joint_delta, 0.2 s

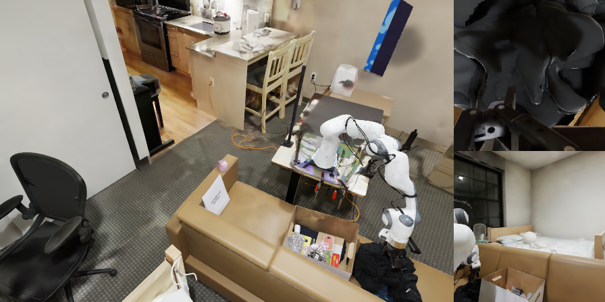R joints 61 65 -15 -85 32 156 91, 498 518 183, 13 13 -98, 88 44 17, 88. Camera 1578 46 1680, -65 -36 -66, -48 87 0

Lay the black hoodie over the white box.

R484576509586498482505500
